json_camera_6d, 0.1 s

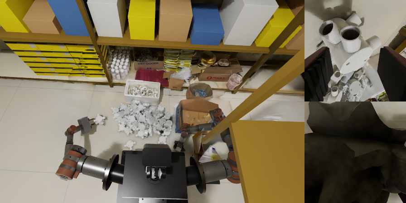R 259 436 1534, -3 60 80, 41 -72 55, 62. L -591 199 1572, 37 -23 90, -25 -96 -14, 42. Camera 1607, 2 -47 -88
{"right": {"position": [0.259, 0.436, 1.534], "rotation": [-0.912, -0.343, 0.226, 0.410, -0.724, 0.555], "gripper": 0.062}, "left": {"position": [-0.591, 0.199, 1.572], "rotation": [-0.895, 0.175, 0.411, -0.253, -0.957, -0.142], "gripper": 0.042}}

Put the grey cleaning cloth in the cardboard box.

{"right": {"position": [0.259, 0.431, 1.525], "rotation": [-0.910, -0.346, 0.229, 0.414, -0.725, 0.551], "gripper": 0.021}, "left": {"position": [-0.591, 0.202, 1.560], "rotation": [-0.894, 0.178, 0.412, -0.255, -0.957, -0.138], "gripper": 0.042}}
